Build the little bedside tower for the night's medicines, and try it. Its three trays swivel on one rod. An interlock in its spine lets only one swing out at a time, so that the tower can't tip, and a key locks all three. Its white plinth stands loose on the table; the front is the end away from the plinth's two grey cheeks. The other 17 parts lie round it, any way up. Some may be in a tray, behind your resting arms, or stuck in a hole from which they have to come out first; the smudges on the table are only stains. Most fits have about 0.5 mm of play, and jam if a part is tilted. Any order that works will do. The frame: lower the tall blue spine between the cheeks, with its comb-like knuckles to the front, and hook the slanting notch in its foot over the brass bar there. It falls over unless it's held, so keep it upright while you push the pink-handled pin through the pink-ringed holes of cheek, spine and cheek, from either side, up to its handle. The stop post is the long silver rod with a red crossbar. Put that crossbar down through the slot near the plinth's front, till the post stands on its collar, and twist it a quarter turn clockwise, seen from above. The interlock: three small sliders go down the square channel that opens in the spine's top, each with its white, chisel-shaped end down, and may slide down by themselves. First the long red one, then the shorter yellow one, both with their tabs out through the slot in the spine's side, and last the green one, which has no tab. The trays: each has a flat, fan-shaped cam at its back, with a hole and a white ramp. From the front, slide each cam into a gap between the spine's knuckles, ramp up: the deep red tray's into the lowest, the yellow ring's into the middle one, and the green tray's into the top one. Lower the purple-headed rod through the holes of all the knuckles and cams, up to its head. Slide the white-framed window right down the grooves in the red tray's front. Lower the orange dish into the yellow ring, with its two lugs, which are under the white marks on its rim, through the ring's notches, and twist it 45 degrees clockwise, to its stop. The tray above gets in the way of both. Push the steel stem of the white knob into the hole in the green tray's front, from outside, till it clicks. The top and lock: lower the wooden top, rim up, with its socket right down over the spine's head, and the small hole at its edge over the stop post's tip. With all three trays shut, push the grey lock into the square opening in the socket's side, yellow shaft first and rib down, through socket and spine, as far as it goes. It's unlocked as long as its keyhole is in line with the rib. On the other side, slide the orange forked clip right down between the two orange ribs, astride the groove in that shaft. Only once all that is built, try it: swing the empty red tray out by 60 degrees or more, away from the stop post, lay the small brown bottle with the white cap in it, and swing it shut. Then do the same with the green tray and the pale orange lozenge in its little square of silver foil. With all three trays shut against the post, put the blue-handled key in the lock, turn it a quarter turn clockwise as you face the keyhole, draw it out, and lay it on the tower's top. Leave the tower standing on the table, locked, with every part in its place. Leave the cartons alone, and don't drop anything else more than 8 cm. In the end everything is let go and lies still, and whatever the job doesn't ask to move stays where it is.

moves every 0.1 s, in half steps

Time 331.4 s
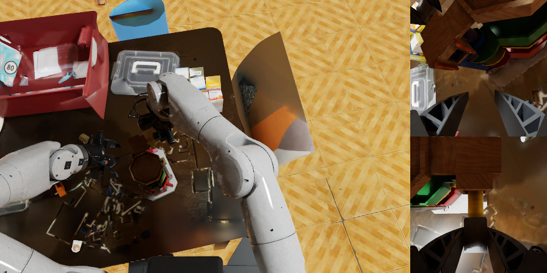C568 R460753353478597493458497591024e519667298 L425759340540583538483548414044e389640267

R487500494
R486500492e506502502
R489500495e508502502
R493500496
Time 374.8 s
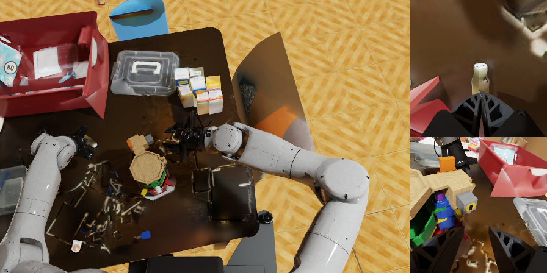C568 R464753351419552527519480596033e577687293 L383787361497589545450538422004e382718252

hold
hold
hold
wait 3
L503504503500502500540
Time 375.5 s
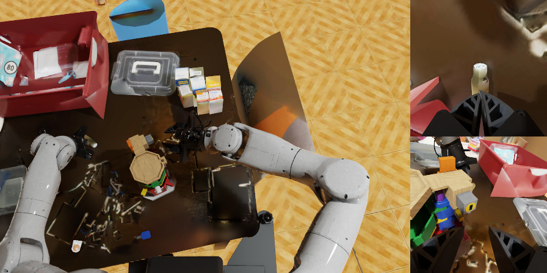C568 R464753351419552527519480596033e577687293 L383787361498589545450538422011e382718252

L503510505500502500540
L498510506500500500532
L498510506500500500513
L500510508
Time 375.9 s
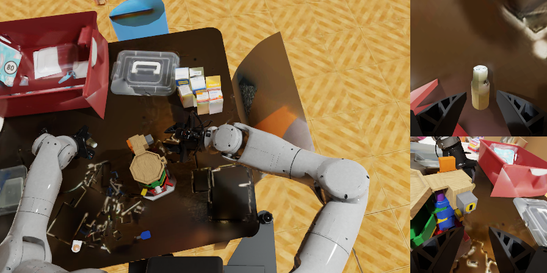C568 R464753351419552527519480596033e577687293 L384790362498589545450538422049e383719253

L500512506
L499516510
L499522512
L500524515500502500500
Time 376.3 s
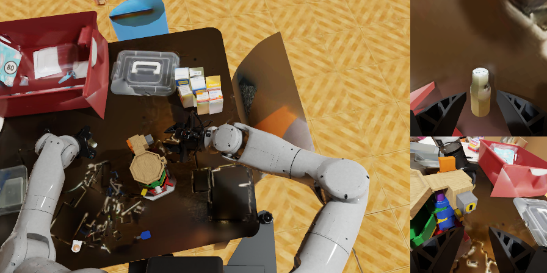C568 R464753351419552527519480596033e577687293 L384793364498589545450538422050e385720255

L502526515
L499516510
L500508506
L498504506
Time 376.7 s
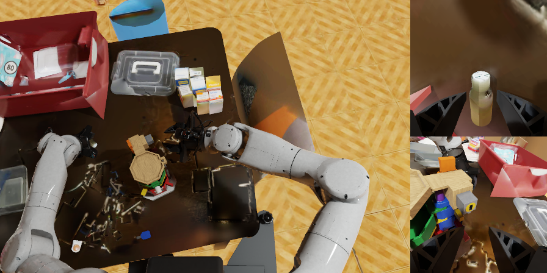C568 R464753351419552527519480596033e577687293 L384796365499589545449538423050e387721257

L499504504500502500460
L499502502500502500460
L498500501500500500464
L498498501500500500472
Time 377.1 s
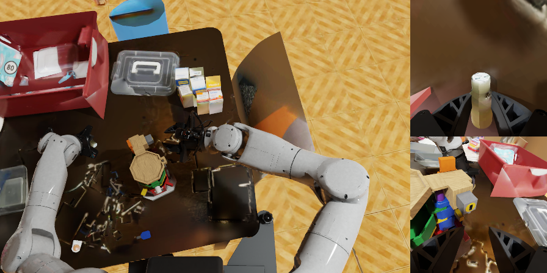C568 R464753351419552527519480596033e577687293 L384797365499590545449538423028e387721258

L498498501500500500472
L498500501502500501472
hold
hold
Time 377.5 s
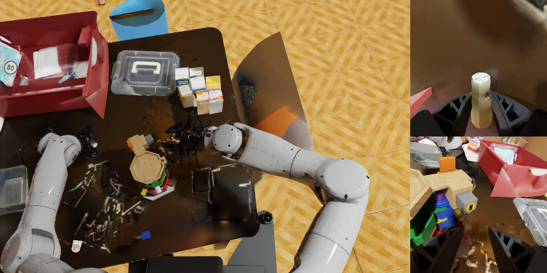C568 R464753351419552527519480596033e577687293 L384797366500589545449539423028e387721258

L498490499
L498480499
L498470501
L496468501
